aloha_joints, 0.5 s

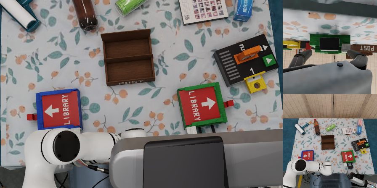R joints 5 -90 9 -53 18 -86 118, 212 -222 66, 84 6 -53, -9 100 -3, 76, tips -8 57 130, -8 150 137, -14 92 79, -32 91 75, -51 96 71. L joints -98 -106 -16 -72 -97 107 4, 252 231 84, 17 2 -99, -5 100 1, 75, tips -4 51 136, -3 144 145, 8 87 85, 26 89 81, 44 95 78. Camera 203 -7 1102, 19 -1 -98, -8 -100 0
[-1.717, -1.847, -0.285, -1.262, -1.687, 1.863, 0.063, 0.79, -0.004, 0.051, 0.136, -0.003, 0.144, 0.145, 0.008, 0.087, 0.085, 0.026, 0.089, 0.081, 0.044, 0.095, 0.078, 0.094, -1.577, 0.156, -0.920, 0.312, -1.505, 2.053, 0.79, -0.008, 0.057, 0.130, -0.008, 0.150, 0.137, -0.014, 0.092, 0.079, -0.032, 0.091, 0.075, -0.051, 0.096, 0.071]

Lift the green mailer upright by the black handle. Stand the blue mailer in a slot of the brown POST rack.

[-1.701, -1.908, -0.252, -1.166, -1.652, 1.835, 0.104, 0.86, -0.004, 0.052, 0.136, -0.003, 0.144, 0.145, 0.008, 0.087, 0.085, 0.026, 0.089, 0.081, 0.044, 0.095, 0.078, 0.136, -1.640, 0.167, -0.805, 0.324, -1.535, 2.096, 0.86, -0.008, 0.058, 0.130, -0.008, 0.149, 0.137, -0.014, 0.092, 0.079, -0.032, 0.091, 0.075, -0.051, 0.096, 0.071]
